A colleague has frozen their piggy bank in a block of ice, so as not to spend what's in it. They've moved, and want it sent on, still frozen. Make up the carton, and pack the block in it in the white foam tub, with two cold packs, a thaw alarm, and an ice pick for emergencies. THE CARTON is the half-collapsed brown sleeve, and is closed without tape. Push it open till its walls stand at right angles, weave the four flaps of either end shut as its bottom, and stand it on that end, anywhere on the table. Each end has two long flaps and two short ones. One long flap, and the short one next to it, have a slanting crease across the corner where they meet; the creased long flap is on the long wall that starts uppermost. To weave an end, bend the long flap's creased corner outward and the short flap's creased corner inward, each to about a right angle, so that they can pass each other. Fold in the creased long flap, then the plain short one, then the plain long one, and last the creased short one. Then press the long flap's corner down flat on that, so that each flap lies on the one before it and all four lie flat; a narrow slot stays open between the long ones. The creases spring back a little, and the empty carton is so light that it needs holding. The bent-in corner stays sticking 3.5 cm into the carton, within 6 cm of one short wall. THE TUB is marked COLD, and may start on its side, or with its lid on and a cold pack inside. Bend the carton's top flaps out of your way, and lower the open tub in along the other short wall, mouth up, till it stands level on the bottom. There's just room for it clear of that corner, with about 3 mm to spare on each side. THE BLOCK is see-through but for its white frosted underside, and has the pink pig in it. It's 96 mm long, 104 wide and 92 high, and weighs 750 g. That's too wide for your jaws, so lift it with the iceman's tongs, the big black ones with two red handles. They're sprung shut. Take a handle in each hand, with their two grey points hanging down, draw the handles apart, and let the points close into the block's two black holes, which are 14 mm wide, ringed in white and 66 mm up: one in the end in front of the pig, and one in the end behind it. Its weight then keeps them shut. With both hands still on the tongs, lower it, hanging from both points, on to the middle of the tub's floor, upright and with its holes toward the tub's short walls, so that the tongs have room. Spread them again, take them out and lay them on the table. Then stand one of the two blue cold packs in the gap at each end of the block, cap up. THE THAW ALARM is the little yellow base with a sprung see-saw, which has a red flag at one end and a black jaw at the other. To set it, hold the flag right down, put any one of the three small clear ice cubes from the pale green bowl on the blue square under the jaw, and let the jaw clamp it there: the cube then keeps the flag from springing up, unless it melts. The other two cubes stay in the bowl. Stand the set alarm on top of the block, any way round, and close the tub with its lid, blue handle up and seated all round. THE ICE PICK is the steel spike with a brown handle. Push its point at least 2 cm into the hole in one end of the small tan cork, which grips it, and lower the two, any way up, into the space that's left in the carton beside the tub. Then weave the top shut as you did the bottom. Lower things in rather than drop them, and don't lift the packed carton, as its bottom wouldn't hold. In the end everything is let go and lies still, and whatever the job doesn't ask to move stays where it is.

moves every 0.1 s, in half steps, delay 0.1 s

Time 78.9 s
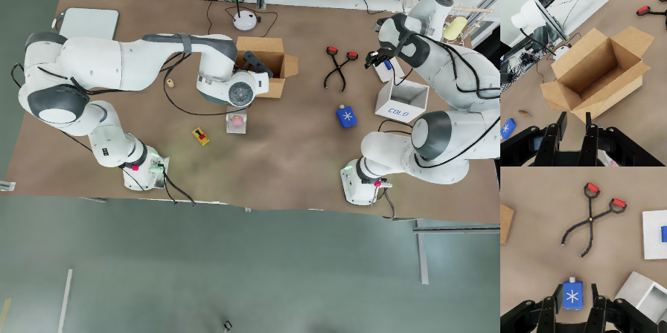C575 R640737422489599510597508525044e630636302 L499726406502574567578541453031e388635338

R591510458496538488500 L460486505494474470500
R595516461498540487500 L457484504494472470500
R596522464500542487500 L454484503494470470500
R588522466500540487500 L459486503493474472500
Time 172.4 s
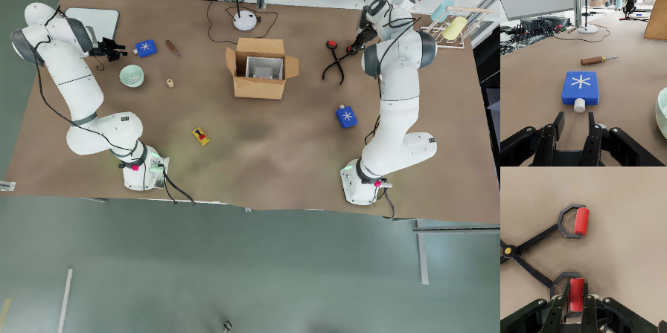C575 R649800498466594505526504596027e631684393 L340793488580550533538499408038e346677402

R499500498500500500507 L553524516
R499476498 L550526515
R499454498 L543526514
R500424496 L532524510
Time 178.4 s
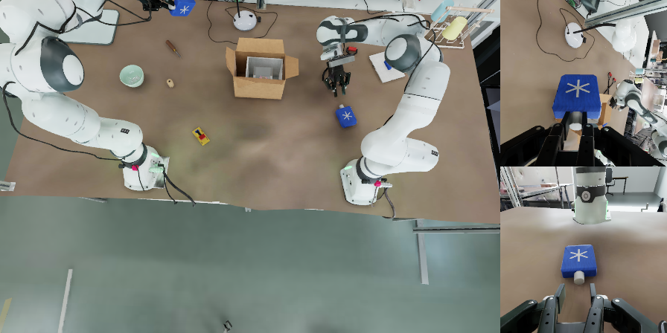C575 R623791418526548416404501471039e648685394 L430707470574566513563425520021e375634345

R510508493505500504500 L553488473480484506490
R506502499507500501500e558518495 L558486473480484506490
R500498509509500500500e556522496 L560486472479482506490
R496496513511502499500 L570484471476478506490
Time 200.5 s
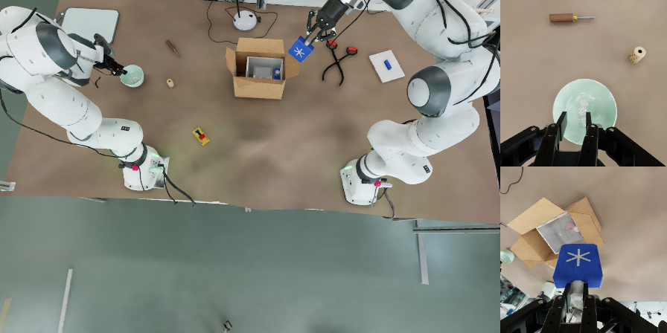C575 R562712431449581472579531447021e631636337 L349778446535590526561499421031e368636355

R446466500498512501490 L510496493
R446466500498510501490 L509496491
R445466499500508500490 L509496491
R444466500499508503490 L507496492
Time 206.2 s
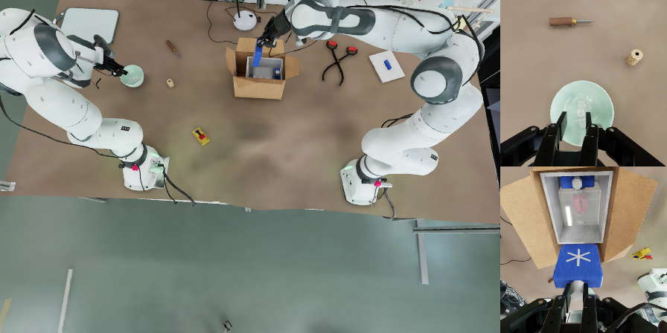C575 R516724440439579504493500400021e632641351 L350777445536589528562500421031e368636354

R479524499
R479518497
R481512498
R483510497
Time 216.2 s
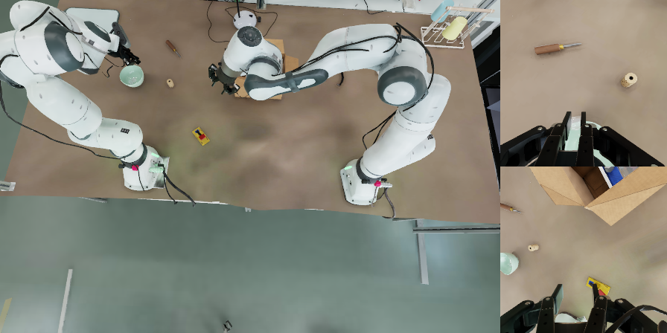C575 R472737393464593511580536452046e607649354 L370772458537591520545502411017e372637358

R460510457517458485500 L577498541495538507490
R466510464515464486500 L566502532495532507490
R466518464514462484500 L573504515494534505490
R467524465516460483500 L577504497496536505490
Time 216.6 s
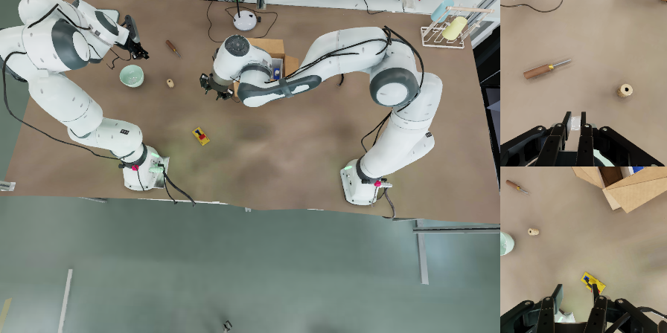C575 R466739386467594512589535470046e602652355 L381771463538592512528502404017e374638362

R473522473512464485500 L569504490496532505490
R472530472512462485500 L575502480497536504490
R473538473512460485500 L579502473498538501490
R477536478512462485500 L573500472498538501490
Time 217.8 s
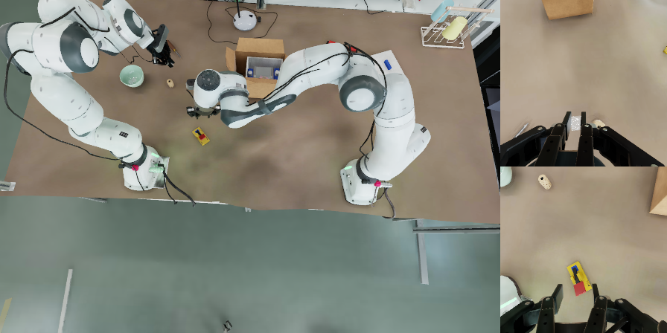C575 R453761372478597515595517526046e584669357 L412773448539591487473498404017e379638362

R480542483512462483500 L516490404502536495490
R478548480512460483500 L518492394502538495490
R475554477514458484500 L518494390501540493490
R477548480512462485500 L516496400502536495490
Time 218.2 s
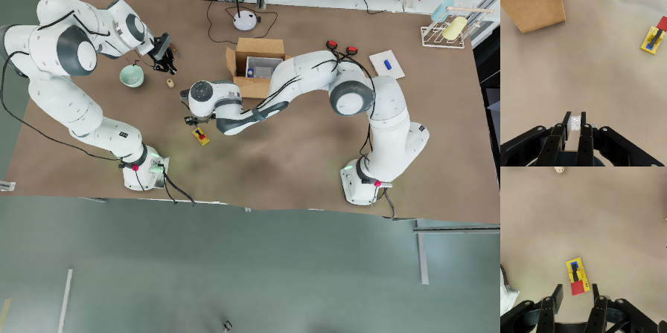C575 R451768369481597516590510541046e579674356 L414774437539590480458498409017e379637359

R477554485511468486500 L514512417502528495490
R480552492509472487500 L512522436503520496490
R481550498508476489500 L509530448503516496490
R485544501506478490500 L510530459504512498490
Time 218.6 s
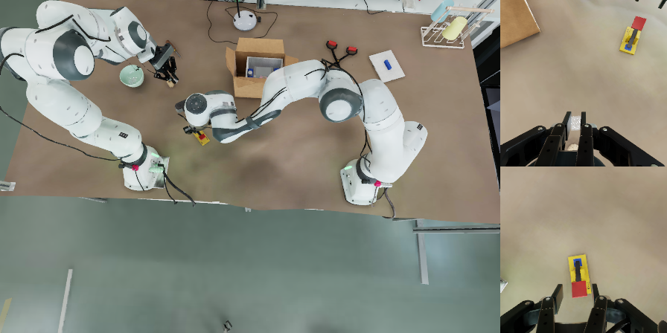C575 R447778366484597518585504553046e574681354 L416776428538589474447498415017e379636357

R487534502506480490500 L511530470504508498490
R493516504505484493500e485516483 L510522479504506498490
R494508505504488494500 L512524487
R496502506504492495500 L510524493
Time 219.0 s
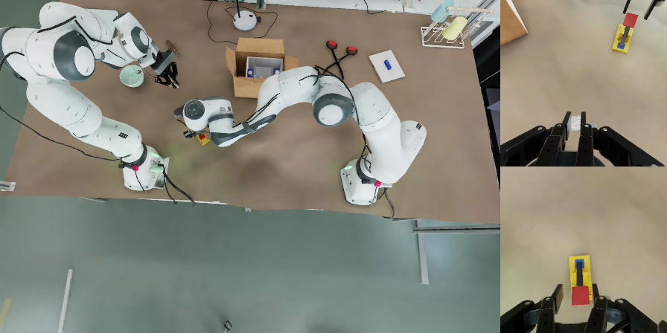C575 R446785366485597519582501558046e571686353 L416779425536589473444497417017e380637357

R496502502501492497500 L510528493
R496506500501492497500 L510528493
R496508500499492498500 L512528492
R492510502499492498500 L512528492
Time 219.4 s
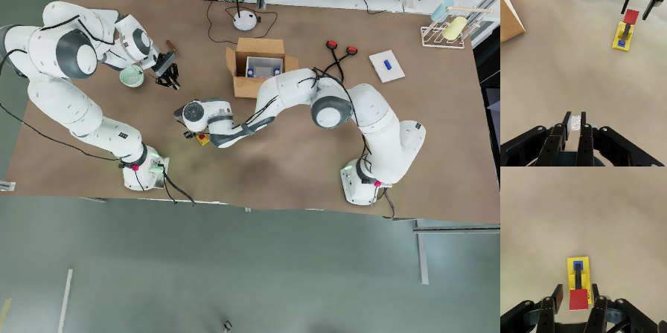C575 R446787367486597520581500558046e570688353 L416782424536589472444498417017e380637359

R492506502499492498500 L510524493
R492500502499492498500 L510518493
R493494499499494498500 L508512494
R493490499500494500500 L509508495
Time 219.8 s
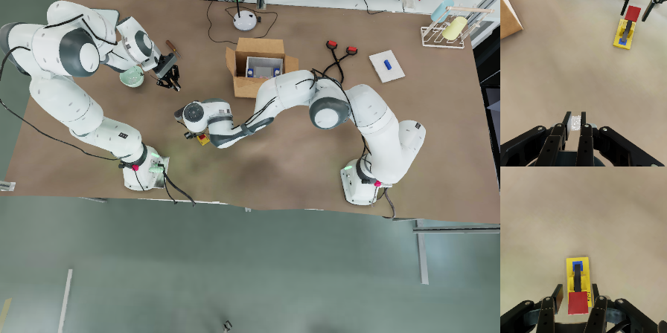C575 R446789367486597520581500558046e570689353 L416784424536589472444497418017e381638361

R495488498500494500500 L509506495
R496488500502494499500 L509506495
R497488499501494497500 L509506495
R497488499501494497500 L509506495
R497488499499494498500 L506506495
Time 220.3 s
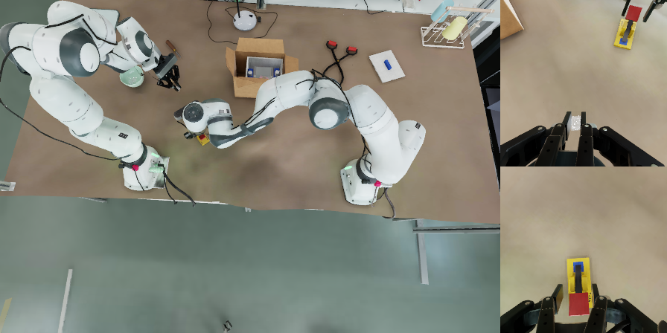C575 R445789367486597520581500558046e569689352 L417784424537589473444498417017e381638361

R497488499499494498500 L504506494
R500488500499494498500 L500504496
R499488498499494498500
R499490498499494498500
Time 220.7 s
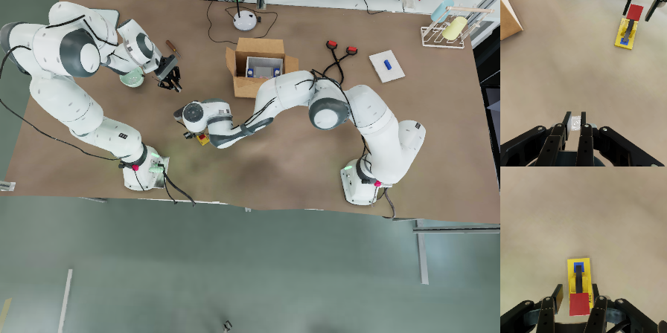C575 R445789367486597520581500558046e569689352 L417785423537589474444499417017e381638361

R499490498499494498500
R499490498499494498500
R499490498499494498500
R499490498499494498500
R499490498499494498500
R501490497
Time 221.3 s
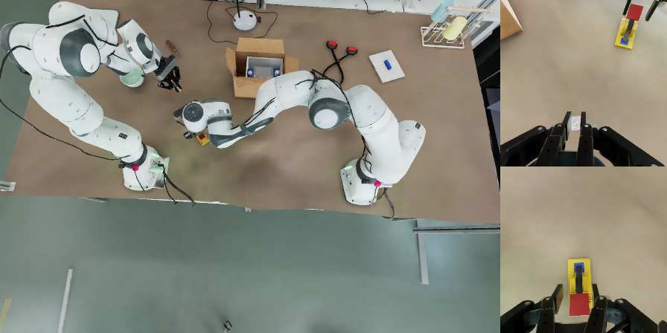C575 R445788367486597520580500560046e569689352 L417785423537589474444499417017e381638361

R503494496
R504496495
R504496495
R504496495
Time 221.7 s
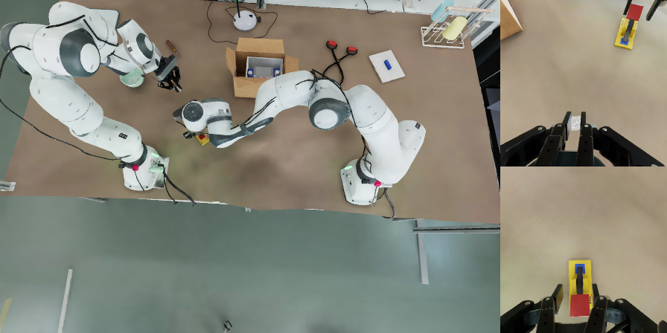C575 R444788367485597520579499561046e569689352 L417785423537589474444499417017e381638361

R504496495
R504496495
R504496495
R503512496
R504530498
R499542503
R496554505
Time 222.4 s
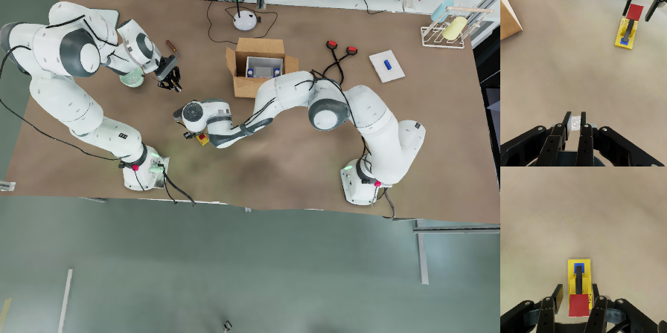C575 R445790367487597520579498561046e569691352 L417785423537589474444499417017e381638361

R489552505
R487546505
R486530503
R487516502
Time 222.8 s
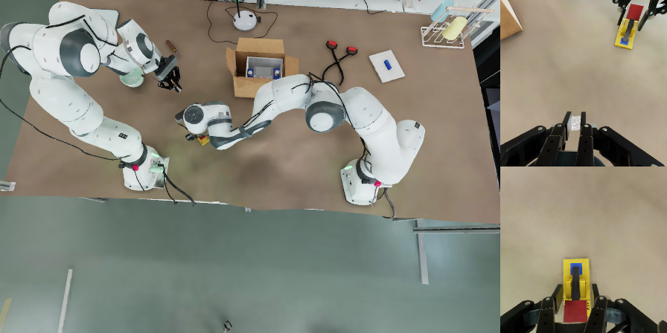C575 R445797368487597519580498560046e568694352 L417785423537589474444499417017e381638361

R489506501
R490502503
R492502502
R494504501
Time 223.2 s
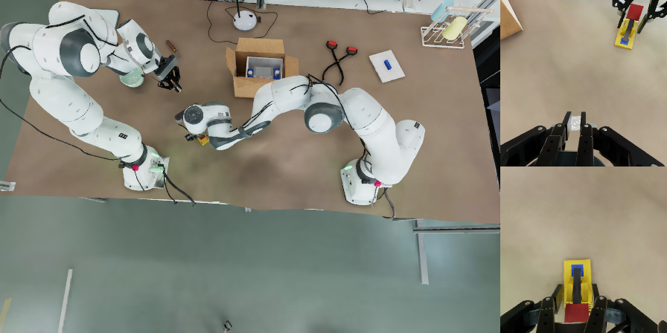C575 R445797368487597519580499560046e567695352 L417785424537589474444499417017e381638361

R494504501501498502460
R494504501501498502460
R494504501501498502460
R494504501501500502469
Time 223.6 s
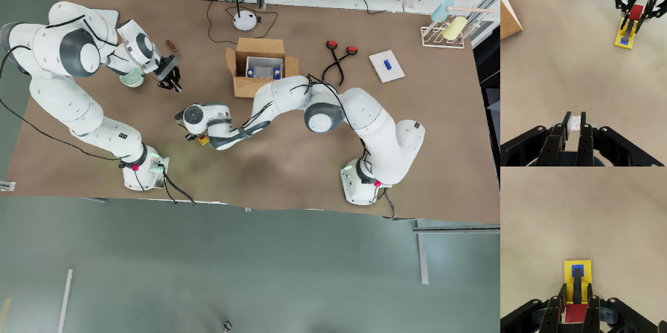C575 R445797368487597519579499561031e567695352 L417785424537589474444499417017e381638361

R494504501501500502469
R494504501501500502469
R496504502
R496504502
R496504502
R496504502
R496504502
R496504502
R497488504
R496470506
R502466530501492502490
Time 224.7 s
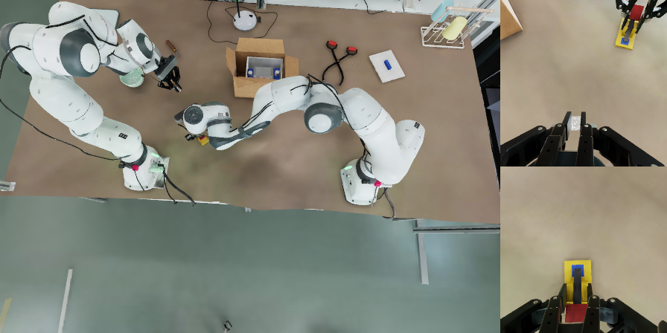C575 R444797368486597519579499561031e567695352 L417785424537589474444499417017e381638361

R507464553500486500490
R516470575500480500490
R522476592497478499490
R525480593496476500490
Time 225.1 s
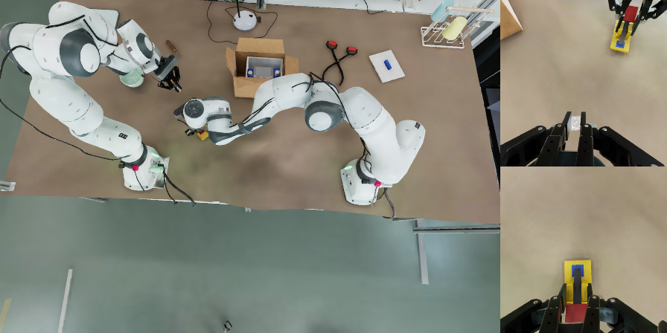C575 R444794378485597520574498567031e569695355 L417785424537589474444499417017e381638361

R524484591496474500490
R520488584494474501490
R518492579494474501490
R514496571494476501490
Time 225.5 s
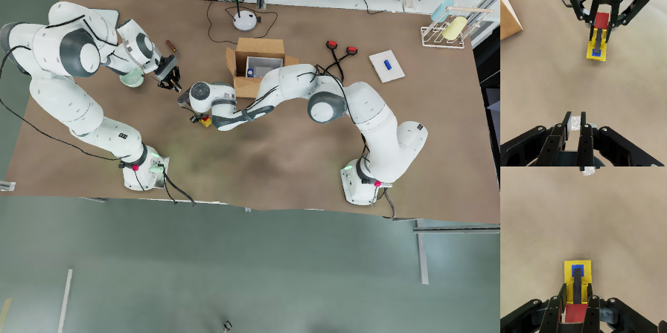C575 R448793394483597519565496576031e572696361 L417785424537589474444499417017e381638361

R510498564492478502490
R505510540492484502490
R499520516492490502490
R495522496492496502490
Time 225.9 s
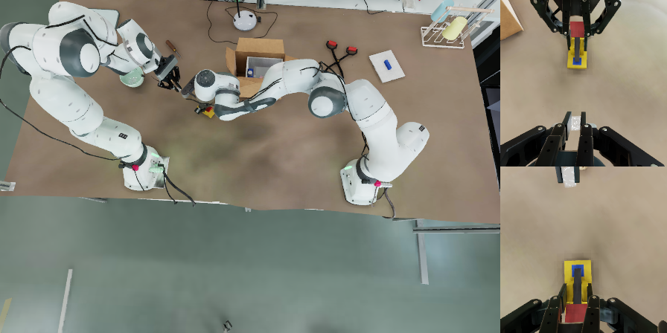C575 R450795404482597518558496582031e574699365 L417785424537589474444499417017e381638361

R493520486492498502490
R495508485494498501490
R496508484494498501490
R496508484494498501515
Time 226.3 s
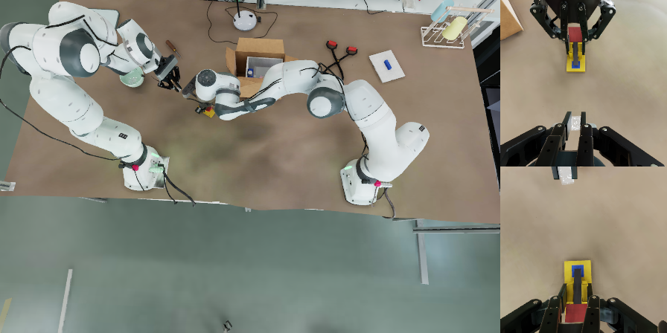C575 R450797405481597517557497582031e574701366 L417785424537589474444499417017e381638361

R496508484494498501515
R497508486494498501515
R497506486494500501509
R496500488
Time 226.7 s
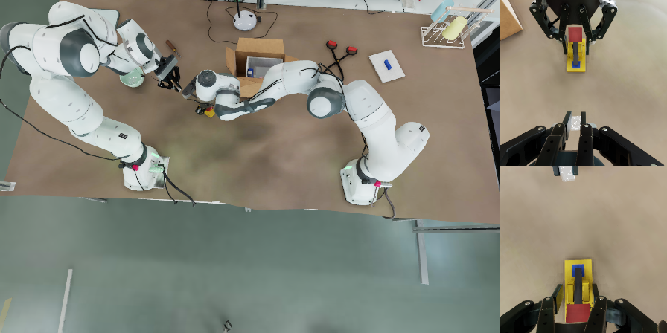C575 R450799404481597516557497582046e574701366 L417785424537589474444499417017e381638361

R496494488
R496492488
R496492488
R497492490
R497492490
R497492490
R500472487
R503450485
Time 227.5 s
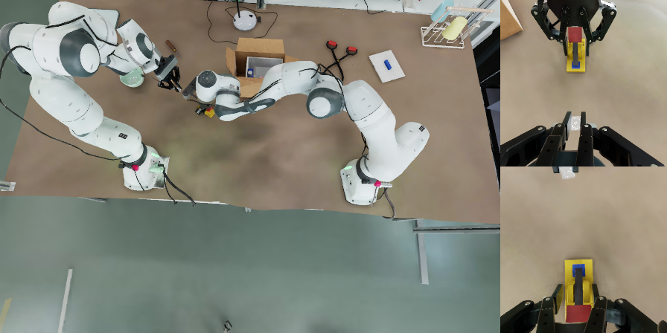C575 R449798404481597516557498582046e574701366 L417785424537589474444499417017e381638361

R513424482
R525404483498500501500
R545406475505500509500e556368509
R566418466513500516500e573342508
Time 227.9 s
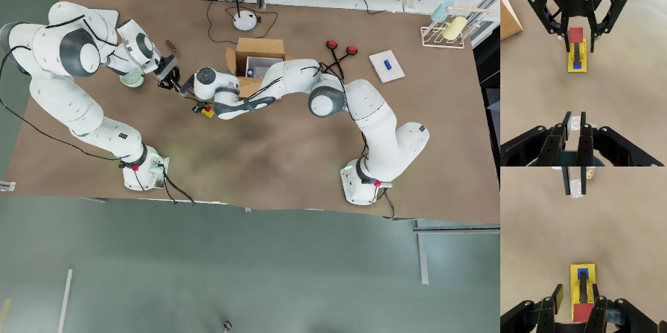C575 R446789403476596517556500583046e576695366 L417785424537589474444499417017e381638361

R586438456520502526460
R609456458524504530460
R623464460528506533460 L515504490
R628468460528506533471 L531510482
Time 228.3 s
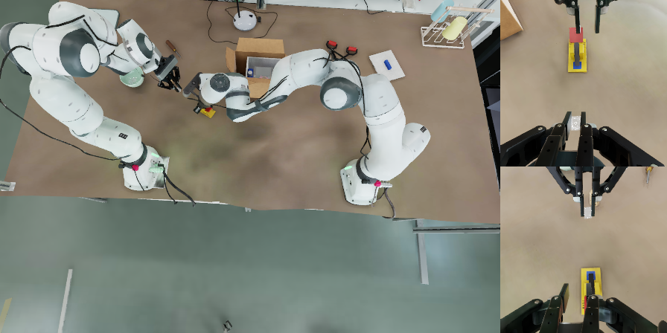C575 R448780398457586527555502584013e582680364 L417785423537589474444499417017e382638361

R612472470520506521487 L529510483
R596470473516508519500 L542520472
R571468482513508512500 L530518480
R562468482515508517500 L540526473
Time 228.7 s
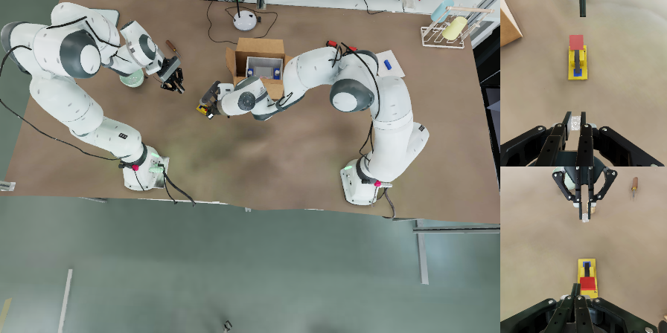C575 R458778393446577535555501584000e586668359 L423785421539588473443499418017e382638360

R553474489511506512500 L530524480
R540488500508506512500 L536526477
R530498510504506507500 L537528476
R522506516503506505500 L537530476
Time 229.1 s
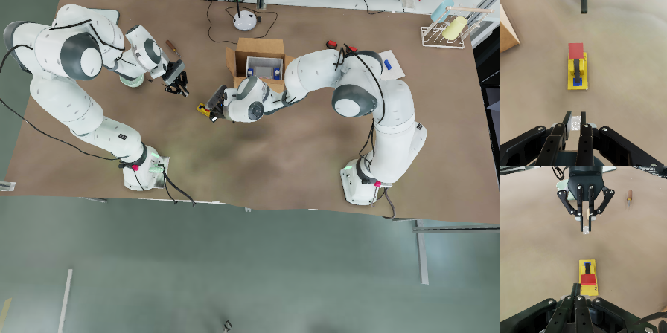C575 R460777391441571539555500584000e586665355 L428787417539588473443500418017e384638360

R516508519502506504500 L532530479
R510512520502506504500 L524528486503496505490
R504516521501506502500 L519528488501496506490
R500516522501506502500 L516528492500496504490
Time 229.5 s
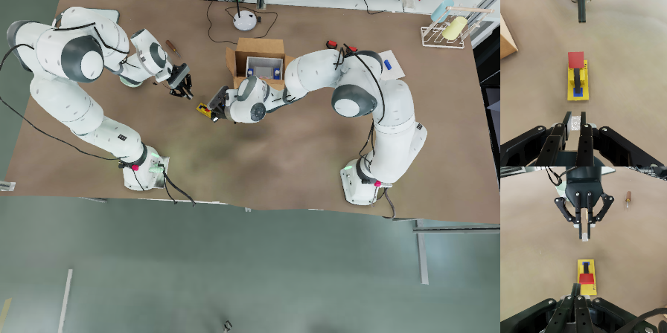C575 R461779392441570539555500583000e585666355 L432788414539588474443501418017e385638360

R497518524501506502500 L514526493
R497518524 L514528493
R497516524 L514528493501498506490
R500512522 L512528494501498506490
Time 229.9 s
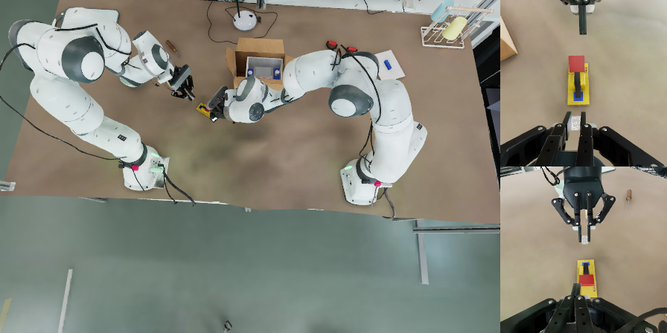C575 R459781393441570539556501583000e584668356 L434788413540588473443501418017e386638360

R503508519 L509526495501498506490
R506504517 L504524498501498506490
R508500516 L502522499500498504490
R509500513 L502522499500496504490
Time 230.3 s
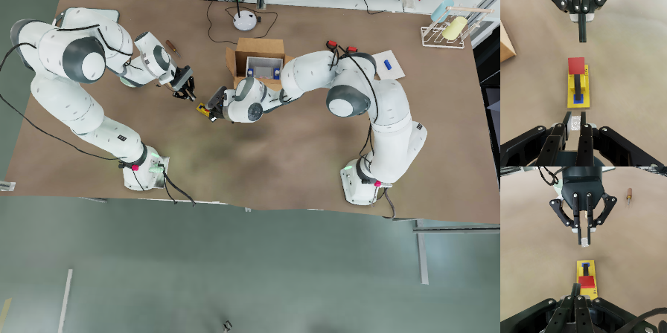C575 R458782394441570539556501583000e583670357 L435789413539588474443501418017e386638360

R509498513 L502522499500496504490
R509500513 L501522497
R509500513 L499522498
R511500512 L499522498
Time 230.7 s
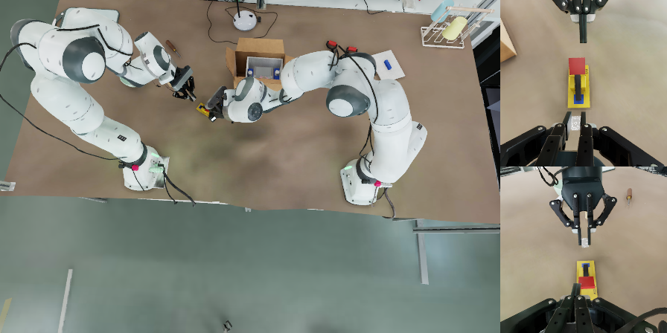C575 R458782394441570539556501583000e583670357 L435789413540588474443501418017e386638360

R511500512 L500522500
R511500512 L500522500
R511500512 L500522500
R511500512 L500522500
R510500511 L500522500
R509500509 L502520499
R506500504 L502514499
R504498500 L502508499
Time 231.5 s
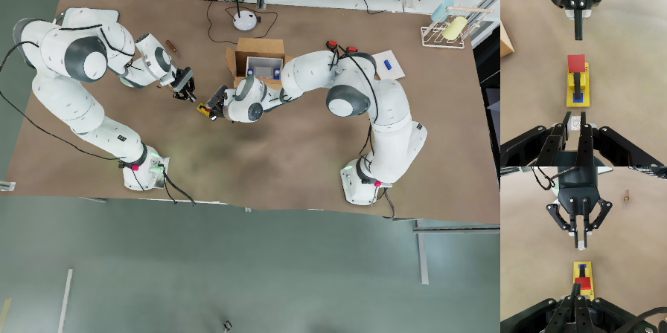C575 R459782396441570541557500582000e583670357 L435792412538589474444500417017e387638361

R504498498
R504498498 L502496504
R504498498 L503494505
R504498498 L503494505
R504498498 L503494505
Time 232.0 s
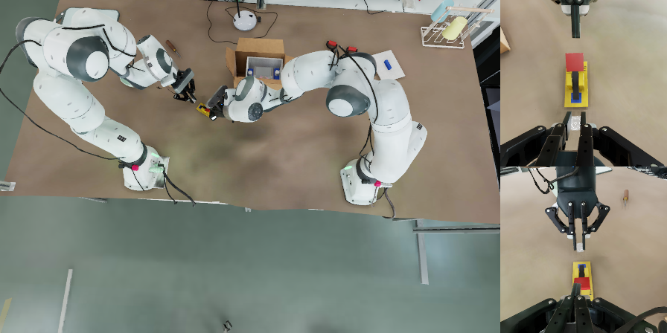C575 R459782396441570541557500582000e583670357 L435792412538589474444500417017e388639362

R504498498 L503494505
R504498498 L503494505
R506498499 L503494505
R506498499 L503494505
R504498500 L503494505
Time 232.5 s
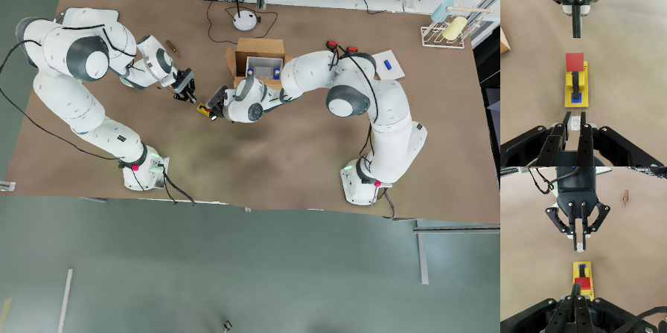C575 R459782396441570541557500582000e583670357 L435792412538589474444500417017e388639362

R504498500 L502494504
R504498500 L501496502
R504498500
R504498500
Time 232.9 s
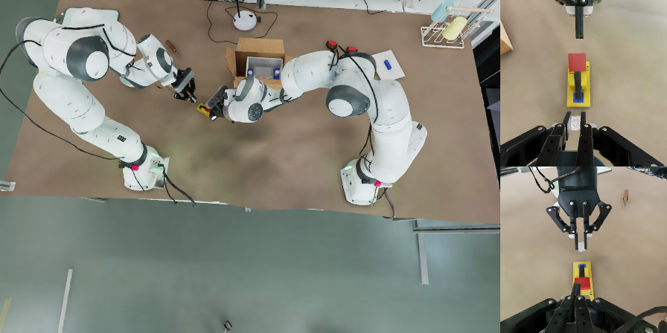C575 R459782396441570541557500582000e583670357 L435792413538589474444500417017e388639362

R504498500
R491504509 L505504493
R476510519 L511512490
R461518529 L516518487
R447526536 L517524485
R453540526 L512524487
R467554515 L504522491
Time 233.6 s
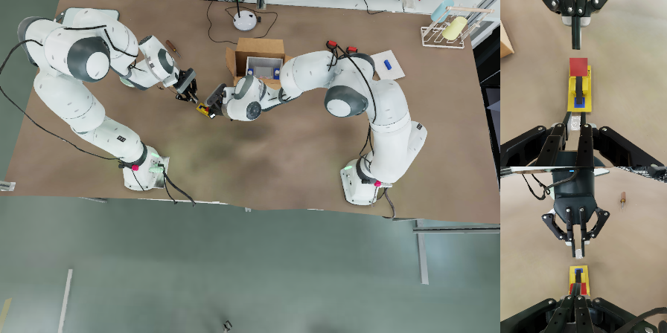C575 R456783400441569542558499581000e582672358 L438793412539589474445500416017e389639362

R479560504 L499516494
R487556500 L498512496
R487538500 L499510498
R485536501 L499510498
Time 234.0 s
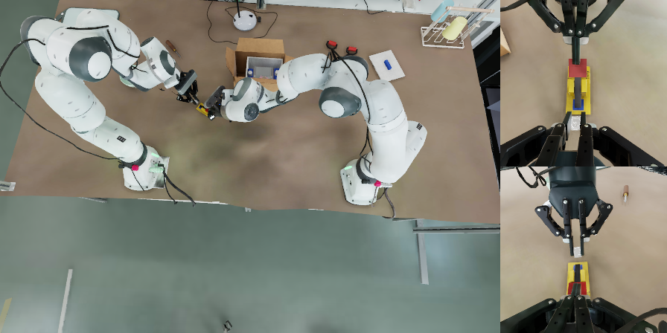C575 R456789400442570542558499582000e580676359 L438794411538589474445499416017e389639363

R485536501 L499510498
R485538501 L499510498
R485536501 L499510498
R483536502 L499510498
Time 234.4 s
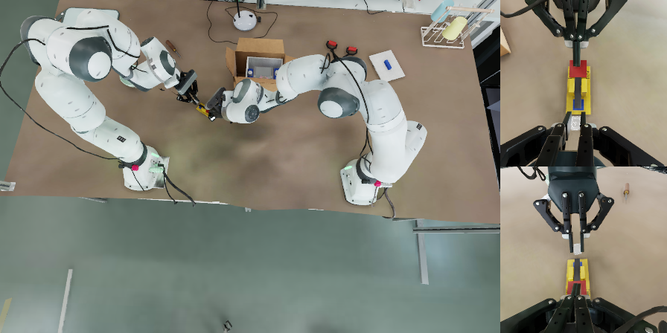C575 R457792400442570542557499582000e579678359 L438794411538589474445499416017e390640363

R483536502 L497508499
R483538502 L497506499
R483536502
R483532502
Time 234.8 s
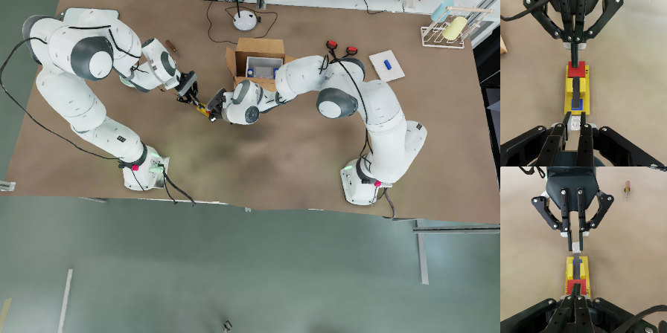C575 R457794400442570542557499582000e579679360 L438795411538589474444499417017e390640364

R483526502
R483522502
R483520502
R483520502
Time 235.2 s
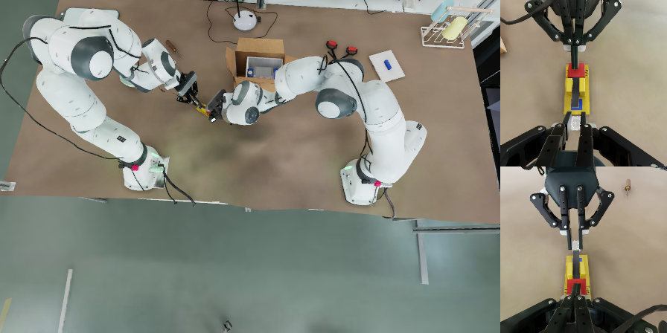C575 R456795400442570542557499582000e578680360 L438795411538589474444500417017e390640364

R483520502
R485518501
R488514499
R493508499
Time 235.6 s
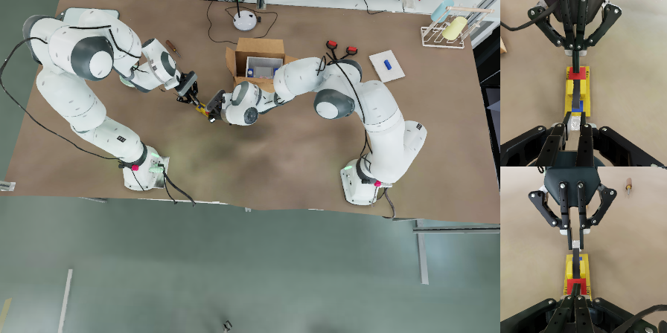C575 R455796400441569542557499582000e577682360 L438795411538589474444500417017e390640364

R499508498
R502508499
R504508498
R504508498
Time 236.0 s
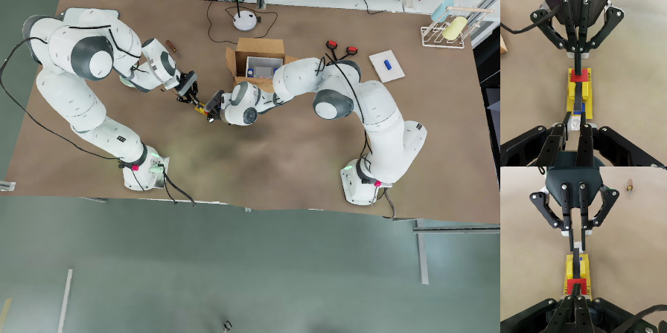C575 R454796400441569542557500582000e577683361 L438795411538589474444500417017e390640364

R504508498 L497500499
R504508498 L494504496
R505508497 L499504494
R505508497 L505506488
R505508497 L511508486
R505508497 L512510483
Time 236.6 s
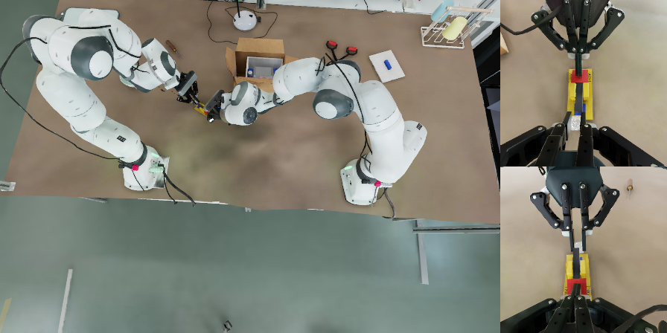C575 R454796400441569542557500582000e577683361 L439795411539589475444501417017e390640364

R505508497 L511510481
R505508497 L512510480
R505508497 L515510477
R505508497 L515510477
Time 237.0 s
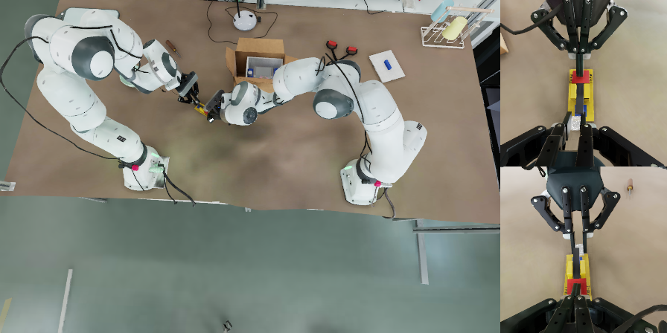C575 R454796400441569542557500582000e577683361 L439796411538589476445501417017e391640365

R505508497 L515512477
R505508497 L515510477
R505508497 L515510477
R505508497 L515510477
